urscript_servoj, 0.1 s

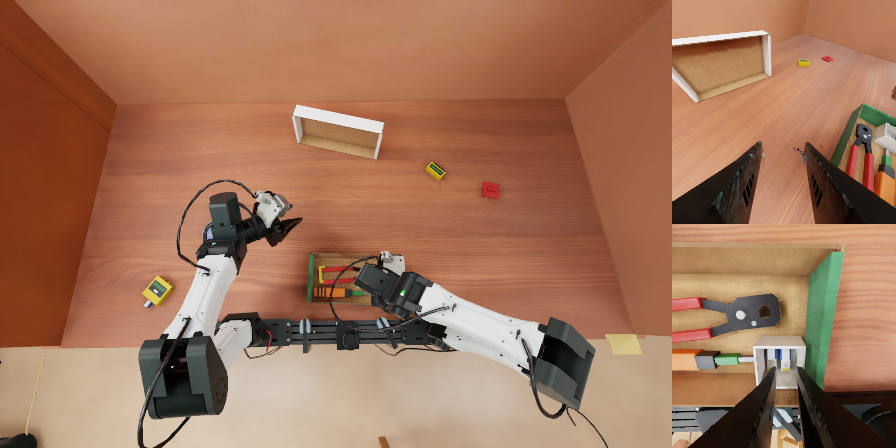R joints 60 67 35 -55 7 62, 103 -111 53, 13 -1 -99, -5 -100 0, 21. L joints 2 71 33 -9 49 34, 297 136 142, 49 -73 -47, -81 -59 8, 44. Camera 39 25 878, 30 0 -95, -1 -100 0
servoj([1.0546, 1.1650, 0.6123, -0.9579, 0.1197, 1.0864]) # right
rq_move(197) # right
servoj([0.0341, 1.2356, 0.5823, -0.1595, 0.8627, 0.5854]) # left
rq_move(135) # left

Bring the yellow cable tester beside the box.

servoj([1.0488, 1.1540, 0.6574, -0.9974, 0.1097, 1.0810]) # right
rq_move(177) # right
servoj([0.0858, 1.1590, 0.5594, -0.2470, 0.7959, 0.4619]) # left
